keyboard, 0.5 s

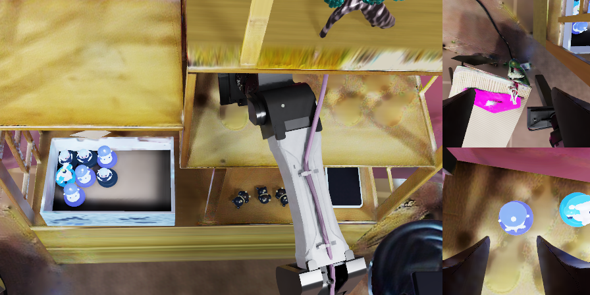R 110 824 535, -16 65 74, 98 -1 21, 54. L -410 858 376, 2 89 45, 100 -3 1, 87. Camera 1166, 8 90 44, 100 -9 0

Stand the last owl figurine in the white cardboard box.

R> a4 f1 w18
